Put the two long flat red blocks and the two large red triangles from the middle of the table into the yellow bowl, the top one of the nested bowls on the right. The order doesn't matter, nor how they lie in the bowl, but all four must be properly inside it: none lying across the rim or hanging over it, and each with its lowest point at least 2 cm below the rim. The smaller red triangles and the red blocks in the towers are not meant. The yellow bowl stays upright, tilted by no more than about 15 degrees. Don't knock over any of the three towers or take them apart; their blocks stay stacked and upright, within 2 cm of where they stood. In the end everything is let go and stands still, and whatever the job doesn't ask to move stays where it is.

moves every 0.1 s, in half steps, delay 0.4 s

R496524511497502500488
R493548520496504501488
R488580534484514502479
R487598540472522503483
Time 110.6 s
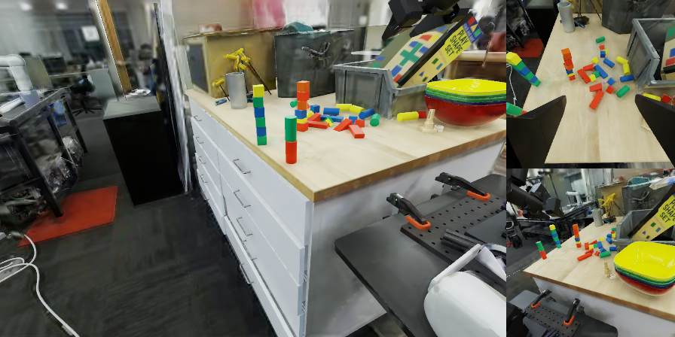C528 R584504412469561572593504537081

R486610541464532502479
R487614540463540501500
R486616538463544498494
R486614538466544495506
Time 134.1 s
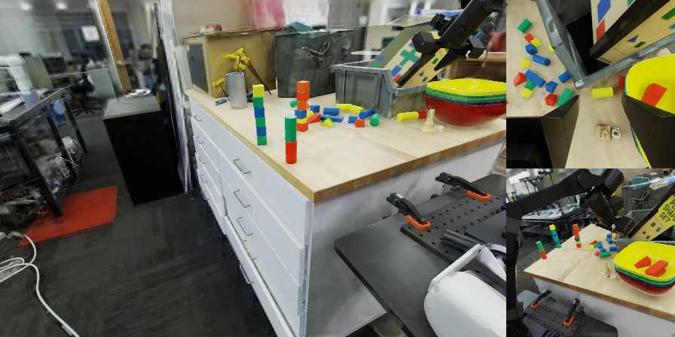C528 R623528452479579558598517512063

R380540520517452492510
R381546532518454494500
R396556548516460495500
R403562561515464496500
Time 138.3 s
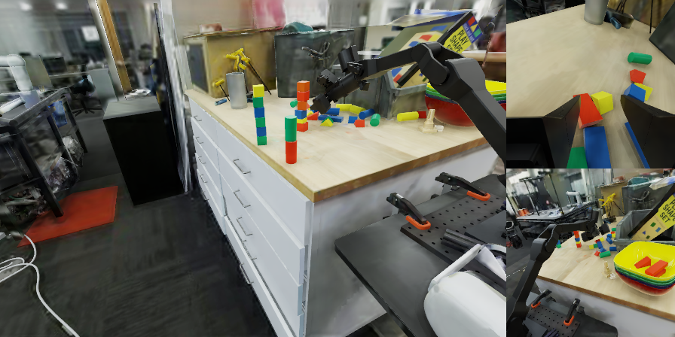C528 R556558484441554560562483577047

hold
hold
hold
R508506494497500500506
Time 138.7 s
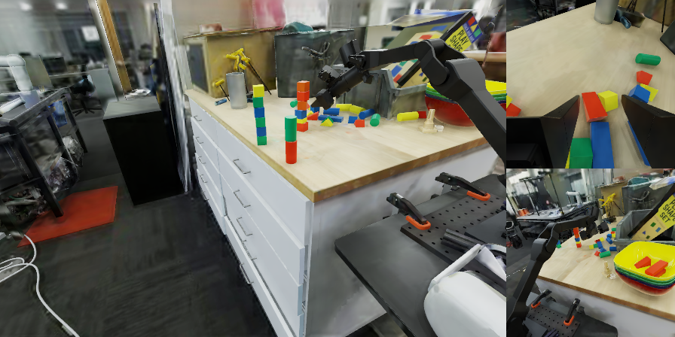C528 R555557482439558554558486580052

R517514490493502498506
R520518487492502499500
R520518487492502499500
R502528496
R489532508
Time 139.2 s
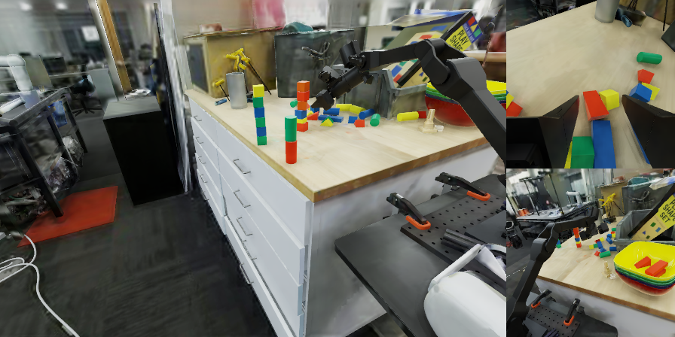C528 R556558481439559553558487580058

R482532513
R484528512
R493522510
R493514508
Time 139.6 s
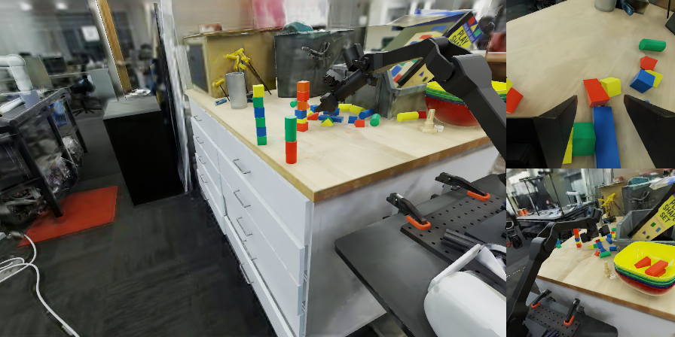C528 R558563480440561552559490580058

R496510505
R498504504
R498502501500500500486
R497502500500500500486
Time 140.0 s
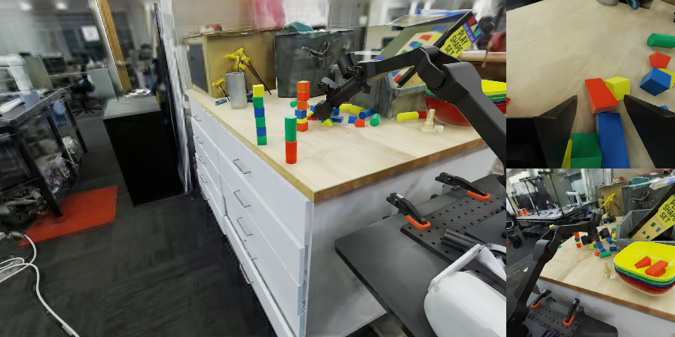C528 R556568482440561552559490580058

R497502500500500500491
hold
R500502500498500501492
hold
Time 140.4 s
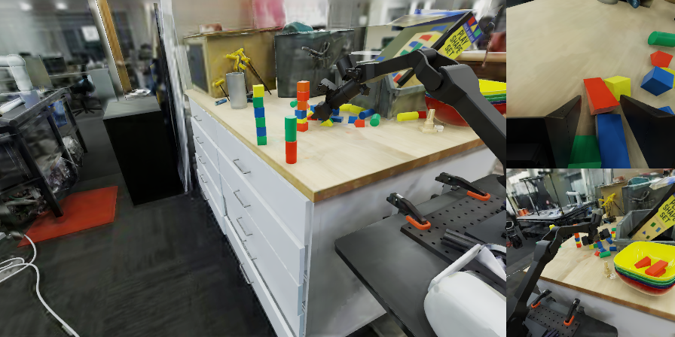C528 R556568483440561552559490580039

R500498500500500500493
hold
R500502500500500500466
R498500501500500500467
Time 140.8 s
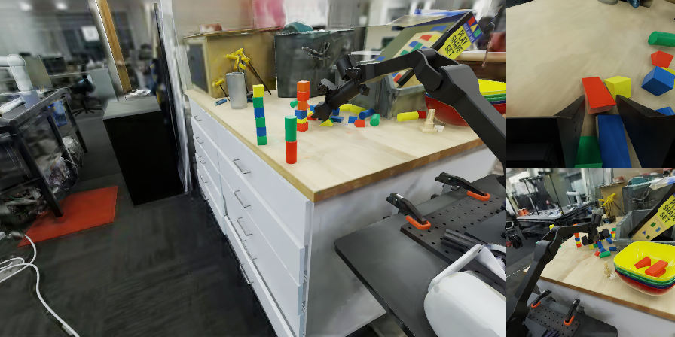C528 R555568483440561552559490580034

R497502500500500500474
R501502502500500500475
R502502499500500500475
hold
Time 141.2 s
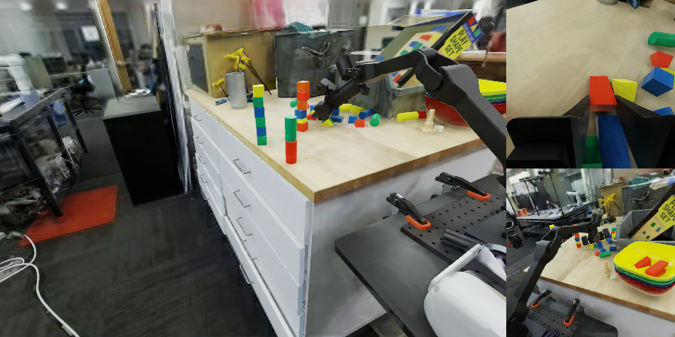C528 R555568483440561552559490580025

R503478498
R505452496503502500490
R523418480500506500490
R543402467494510499490
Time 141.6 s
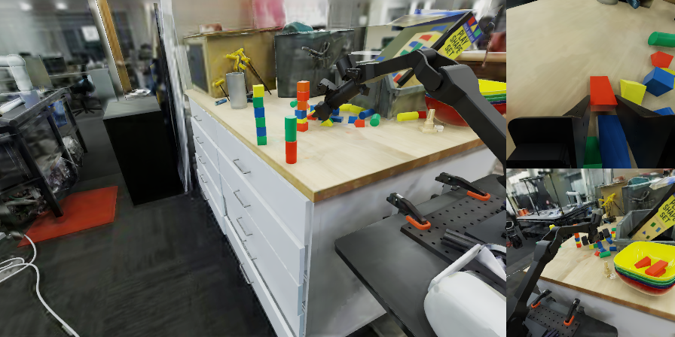C528 R555568482440561552559490580025

R570404450489516498490
R583414440489520498490
R595426433489524498490
R598432431488526497490
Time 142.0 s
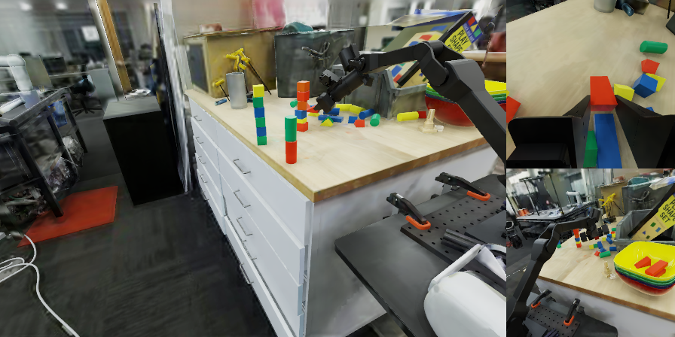C528 R559555479442562553562491578025

R605442433488528497490
R611448434486530498490
R610452437486534498490
R614454442486536498490
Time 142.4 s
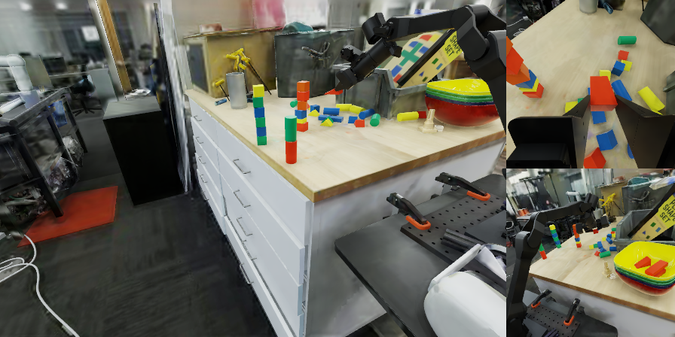C528 R577539467452568556573496568025

R620458447486538498490
R624464452484538499490
R629468458486542498490
R627472462487542500490
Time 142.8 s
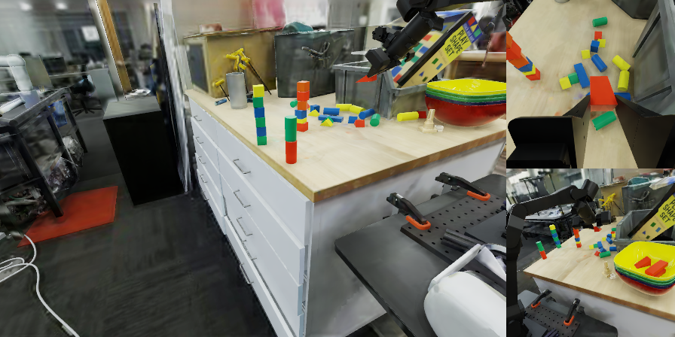C528 R598529455467574558587500550025

R633486467487544500490
R633492470487544500490
R633510477487544500490
R631522481488542501490
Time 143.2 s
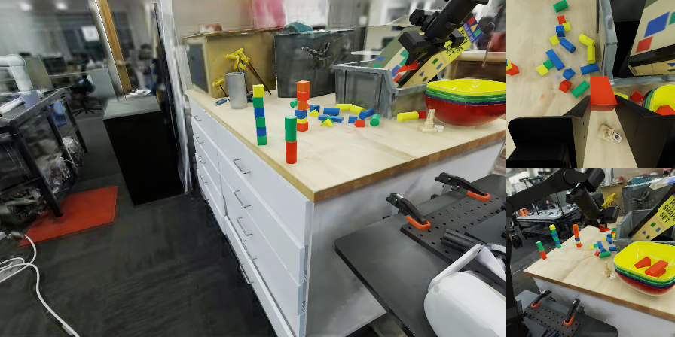C528 R623522447484581557597503524025

R614554489491536502490
R596576495491530502490
R564594502491520502490
R540592507494514499490
